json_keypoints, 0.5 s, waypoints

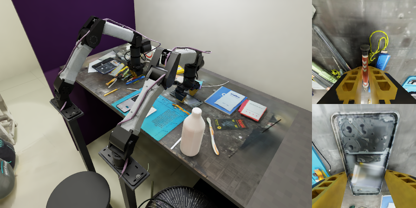R 484 -166 12, 0 -1 -100, 100 -7 0, 76. L 438 187 14, -1 1 -100, 4 -100 -1, 12. Camera -199 -588 621, 56 53 -64, 69 -72 1
{"right": {"points": [484.0, -164.4, 132.3, 435.8, -162.4, 12.5, 531.5, -168.6, 12.2]}, "left": {"points": [439.3, 186.2, 134.5, 438.4, 171.2, 14.3, 437.2, 203.2, 14.6]}}

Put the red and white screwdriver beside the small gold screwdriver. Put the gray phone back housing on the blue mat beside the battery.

{"right": {"points": [465.0, -167.2, 189.2, 422.5, -158.8, 69.5, 505.6, -176.8, 68.9]}, "left": {"points": [414.3, 179.2, 186.1, 413.3, 170.3, 66.0, 412.6, 190.3, 66.2]}}
